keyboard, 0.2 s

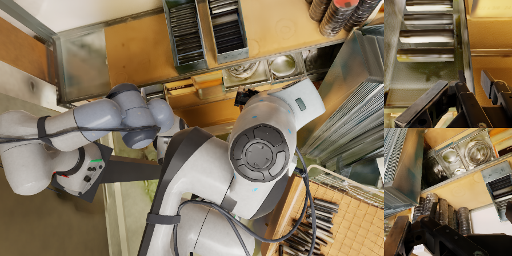R 79 632 173, 16 88 44, -94 1 33, 87. L -379 1446 282, -13 71 69, 98 1 17, 28. Camera 1505, -17 97 16, 99 17 0

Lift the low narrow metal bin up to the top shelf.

L> a6 f3 w29 i1
